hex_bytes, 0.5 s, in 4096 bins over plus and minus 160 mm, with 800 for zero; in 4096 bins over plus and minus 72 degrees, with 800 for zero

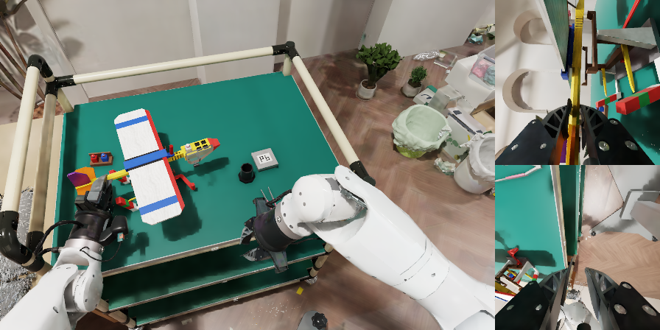R 5 663 249, -52 86 -1, 28 16 -95, 29. L -333 652 407, 1 1 100, 5 100 -1, 15. Camera 767, 1 82 58, 100 -1 0

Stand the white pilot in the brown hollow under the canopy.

800800800800800800A6A7C88318757E28037FCFFF
